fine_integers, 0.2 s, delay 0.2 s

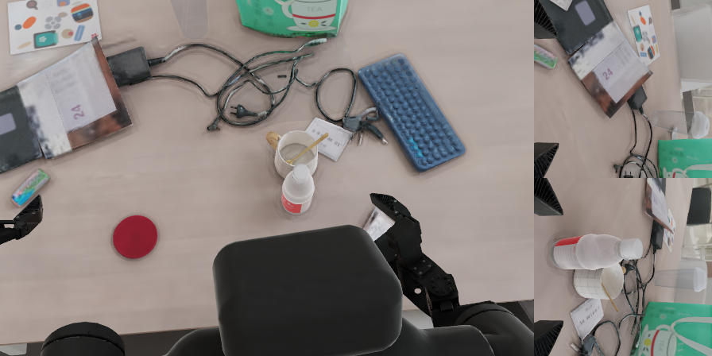R 299 -136 128, 75 48 -46, 54 -84 0, 108. L 370 444 177, 76 -31 -57, -36 -93 3, 108. Camera 19 29 1079, 35 -3 -94, -8 -100 0
29894,-13553,12834,-23595,-6887,-14436,10800,36958,44351,17723,25881,-4581,13360,10800

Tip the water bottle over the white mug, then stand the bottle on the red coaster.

30946,-9478,11344,-22771,-7458,-14592,10800,36958,44351,17723,25881,-4581,13360,10800
